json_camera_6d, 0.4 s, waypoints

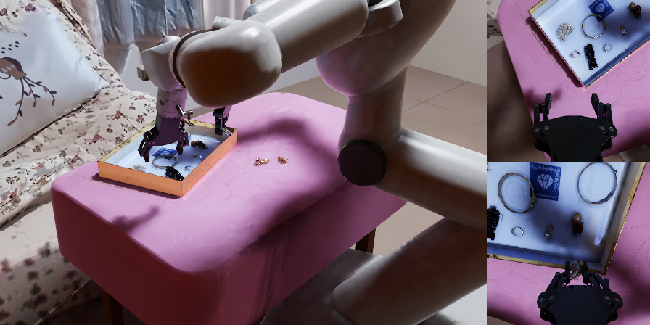R -60 -90 1511, -13 88 47, 26 -43 87, 19. L -173 -24 1250, -20 62 76, 88 -22 42, 69. Camera 704, 0 -88 -47
{"right": {"position": [-0.060, -0.090, 1.511], "rotation": [-0.959, -0.228, 0.170, 0.256, -0.427, 0.867], "gripper": 0.019}, "left": {"position": [-0.173, -0.024, 1.250], "rotation": [-0.427, -0.755, 0.497, 0.881, -0.224, 0.417], "gripper": 0.069}}

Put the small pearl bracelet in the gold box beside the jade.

{"right": {"position": [-0.159, -0.063, 1.520], "rotation": [-0.995, -0.073, -0.066, -0.028, -0.428, 0.903], "gripper": 0.012}, "left": {"position": [-0.173, -0.024, 1.250], "rotation": [-0.427, -0.755, 0.498, 0.881, -0.224, 0.417], "gripper": 0.069}}
